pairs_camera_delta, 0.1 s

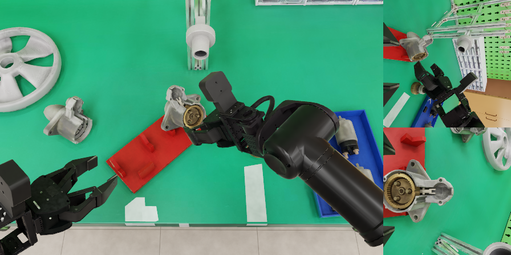R 21 -24 874, -49 -17 85, 73 -62 30, 93. L -165 83 662, 66 -45 61, 73 57 -37, 52. Camera 885, -2 -46 -89

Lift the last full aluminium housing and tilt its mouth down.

R: position x=-2 y=+1 z=+5 rotation rx=-0.4 ry=-0.1 rz=+0.1 grip=+1 | L: position x=+1 y=-1 z=-3 rotation rx=+0.2 ry=+0.4 rz=-0.1 grip=+1
